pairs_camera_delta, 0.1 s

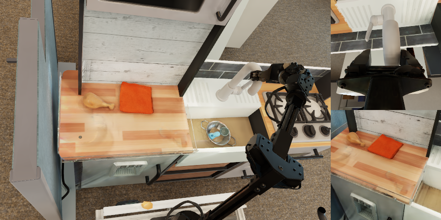R 283 -98 775, -28 -14 95, -95 -11 -29, 49. Camera 876, 29 -45 -84

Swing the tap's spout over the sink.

position x=+12 y=+7 z=-18 rotation rx=+0.3 ry=-0.5 rz=+0.5 grip=+1
